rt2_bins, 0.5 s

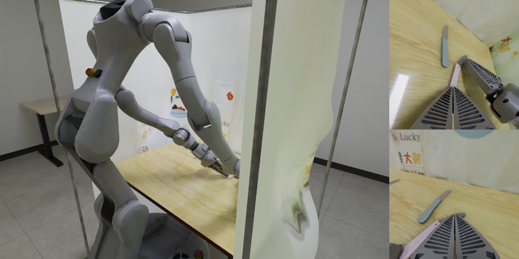R 469 -314 20, 79 33 -52, 39 -92 0, 0. L 381 -243 23, 46 -58 -67, -3 -76 64, 0. Camera -609 -835 702, 72 60 -34, 64 -77 0

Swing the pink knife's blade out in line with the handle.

0 134 134 130 128 128 128 255 128 128 127 128 128 128 255
